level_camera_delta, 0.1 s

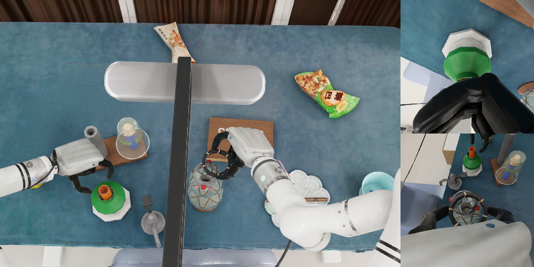R 40 978 373, -64 75 -13, -14 6 99, 65, tips -1 89 131, -12 145 148, -18 70 92, -34 75 80, -51 77 69. L -252 1092 363, 32 87 -38, 77 0 64, 50, tips 0 91 126, 16 135 147, 20 69 88, 37 74 78, 53 77 69. Camera 1209, 0 91 42, 100 0 0

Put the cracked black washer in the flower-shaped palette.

R531506517497510500484t500499501 L500500500500500500507t500500500i500500500
